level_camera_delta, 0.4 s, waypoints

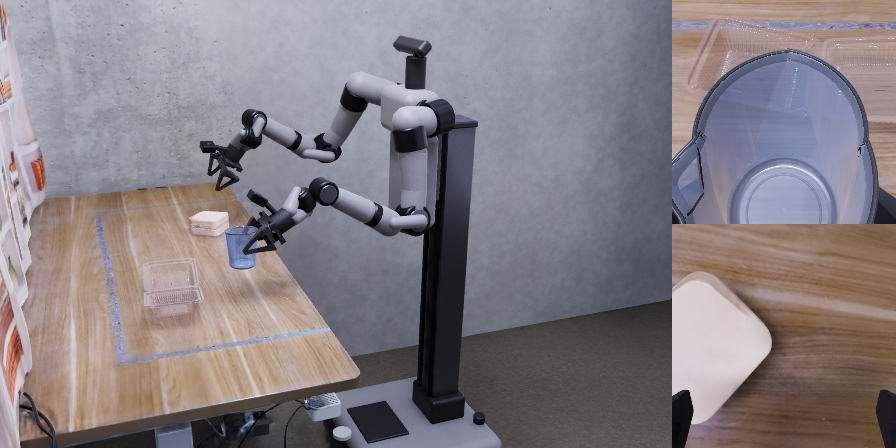R -384 640 2160, -59 81 -1, -40 -28 87, 89. L -228 655 1636, -82 47 -33, -37 1 93, 61. Base. Camera 791, 0 34 94, 100 0 0

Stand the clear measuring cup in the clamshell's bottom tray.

R500500500500500500499 L508497485500496500497 B500500500
